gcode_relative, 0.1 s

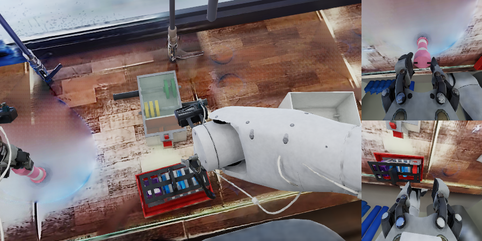R 369 -70 167, 14 1 -99, 15 -99 1, 54. L 465 390 126, -1 0 -100, -12 -99 0, 41. Camera 188 38 898, 37 -8 -92, -21 -98 0

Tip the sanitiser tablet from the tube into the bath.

T1 G91 G1 X3.2 Y-1.7 Z1.2 A-0.3 B-1.7 C3.5 S56.1
T2 G91 G1 X-1.3 Y-10.1 Z8.3 A-1.1 B-0.6 C-0.7 S0.0
